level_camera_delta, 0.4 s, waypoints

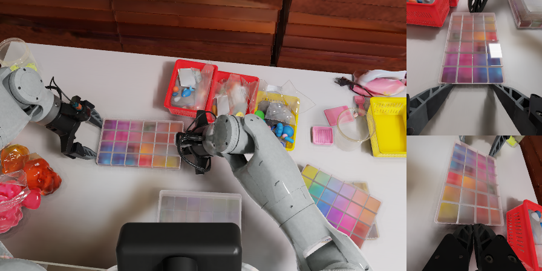R -45 1047 529, -50 80 32, 3 -35 94, 0. L -265 1045 543, 52 86 -2, -5 0 -100, 78. Camera 1059, 0 88 47, 100 0 0

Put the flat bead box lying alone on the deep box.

R492488494500499502500 L510489496500500500501
